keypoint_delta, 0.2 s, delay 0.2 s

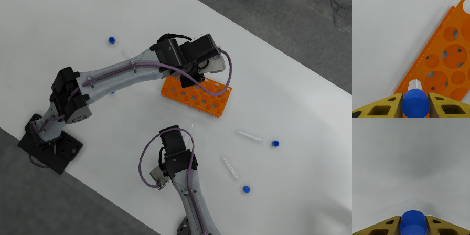R 12 928 -54, 0 100 -1, -63 1 78, 20. L 65 862 218, 34 94 6, 22 -1 -97, 20. Camera 971, 0 100 9, 100 0 0

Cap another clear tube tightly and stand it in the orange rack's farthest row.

R497448490483500556497490536 L500500500503500481495500519
